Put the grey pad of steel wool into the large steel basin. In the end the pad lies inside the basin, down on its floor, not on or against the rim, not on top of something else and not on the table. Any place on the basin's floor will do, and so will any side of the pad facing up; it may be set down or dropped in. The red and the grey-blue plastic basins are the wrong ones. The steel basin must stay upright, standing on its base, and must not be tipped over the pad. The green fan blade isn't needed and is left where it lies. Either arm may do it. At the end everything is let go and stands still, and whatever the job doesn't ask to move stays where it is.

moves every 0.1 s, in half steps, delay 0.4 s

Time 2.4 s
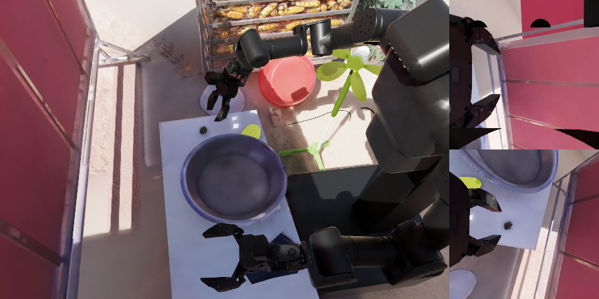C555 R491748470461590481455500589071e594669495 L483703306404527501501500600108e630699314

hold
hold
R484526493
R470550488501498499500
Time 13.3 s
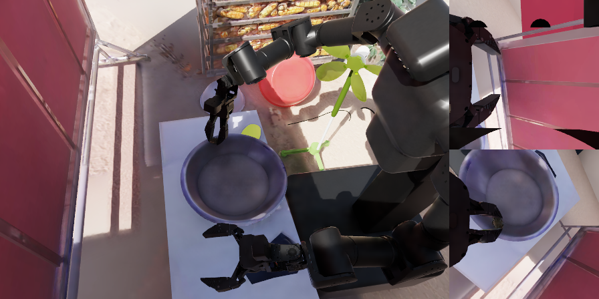C555 R494738427482594470413499549031e575664486 L483703306404527501501500600108e630699314

R523534456497500503490
R533542446493500502490
R525530463
R518524473
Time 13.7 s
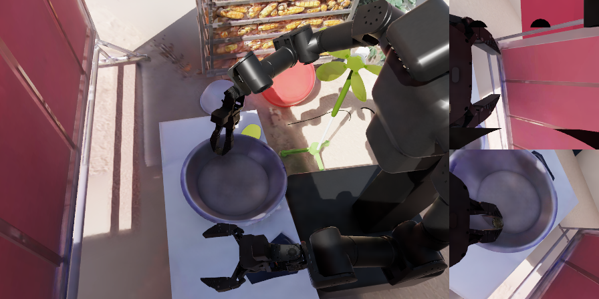C555 R499744418481592467413499549031e578670483 L483703306404527501501500600108e630699314

R512524476497500503490
R515526476
R517524483
R510516484
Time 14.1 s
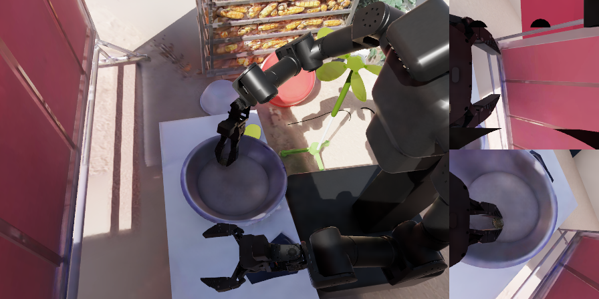C555 R504750410480591464413500549031e581674480 L483703306404527501501500600108e630699314

R510514487
R508512489497500500490
R507512490
R507512493
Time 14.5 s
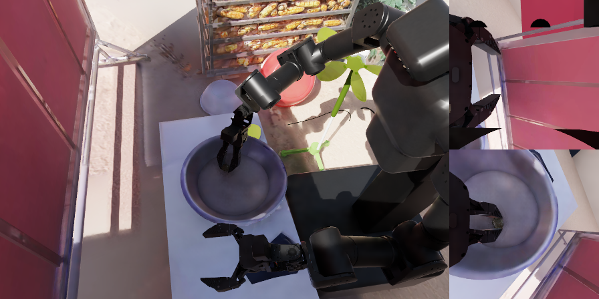C555 R506754406479591463413500549031e583677478 L483703306404527501501500600108e630699314

R507510490
R506508494
R503506497
R501502499
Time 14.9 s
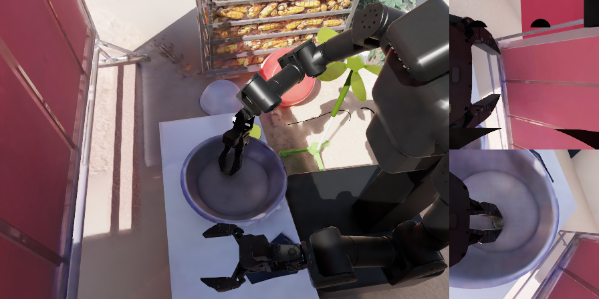C555 R507756404479590462413500549031e584678476 L483703306404527501501500600108e630699314

hold
hold
hold
R500500500499500501528
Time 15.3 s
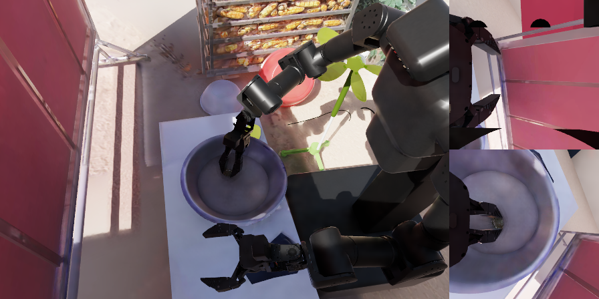C555 R508757403479590462413500549031e584679476 L483703306404527501501500600108e630699314

R501500501499500501528
R500500503500500500524
R497500500500500500510
hold
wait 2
